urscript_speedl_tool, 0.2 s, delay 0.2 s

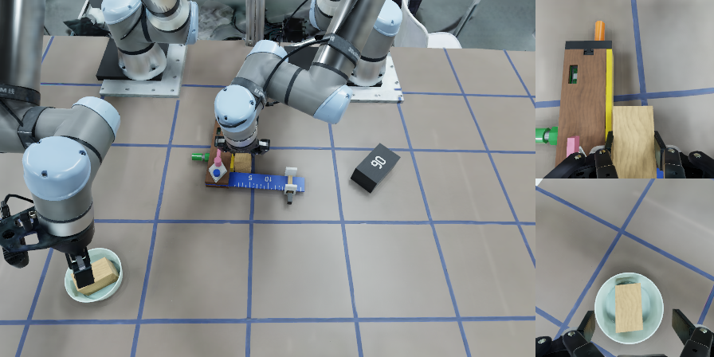R -349 672 191, -28 95 -16, -52 0 86, 87. L -31 745 518, 2 95 33, 100 0 -5, 45. Camera 803, 4 86 51, 100 -5 0

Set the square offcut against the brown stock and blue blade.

speedl(in_tool([0.000, 0.000, 0.000, 0.00, 0.00, 0.00]), a=5) # right
rq_move(0) # right
speedl(in_tool([-0.006, -0.002, 0.010, 0.00, 0.00, 0.00]), a=5) # left
rq_move(241) # left
